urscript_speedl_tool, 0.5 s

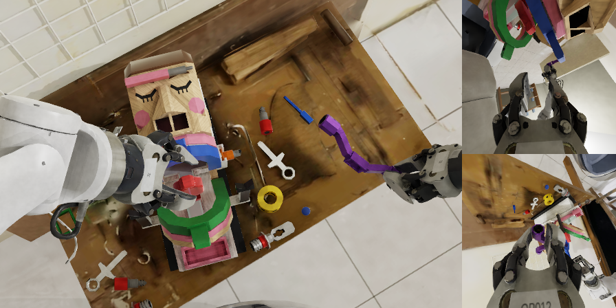R 253 921 210, -58 81 9, -47 -24 -85, 24. L -58 763 174, 55 83 11, 24 -28 93, 36. Camera 1114, 0 97 26, 100 0 0

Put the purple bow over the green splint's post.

speedl(in_tool([-0.071, 0.103, -0.045, -0.34, -0.21, -0.20]), a=5) # right
rq_move(238) # right
speedl(in_tool([-0.124, 0.071, 0.022, 0.13, 0.30, 0.32]), a=5) # left
rq_move(180) # left
